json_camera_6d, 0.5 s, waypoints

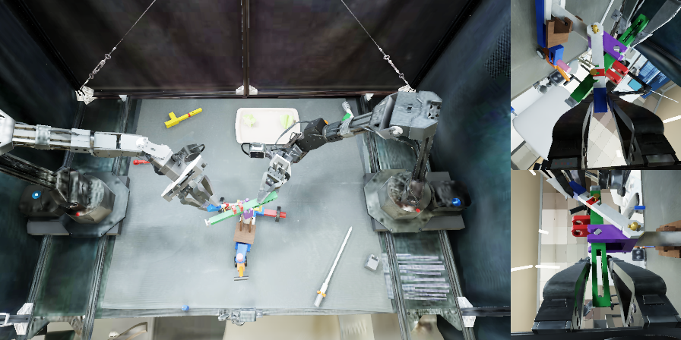R 11 81 833, -59 73 -34, -3 41 91, 18. L -105 89 790, 74 62 27, 65 -53 -55, 16. Camera 974, 2 -41 -91
{"right": {"position": [0.011, 0.081, 0.833], "rotation": [-0.804, -0.551, 0.224, -0.026, 0.410, 0.912], "gripper": 0.018}, "left": {"position": [-0.105, 0.089, 0.790], "rotation": [0.199, -0.575, 0.794, 0.648, -0.531, -0.546], "gripper": 0.016}}

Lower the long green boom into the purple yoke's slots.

{"right": {"position": [0.012, 0.082, 0.835], "rotation": [-0.804, -0.550, 0.227, -0.021, 0.407, 0.913], "gripper": 0.000}, "left": {"position": [-0.111, 0.096, 0.797], "rotation": [0.233, -0.607, 0.759, 0.579, -0.541, -0.610], "gripper": 0.000}}
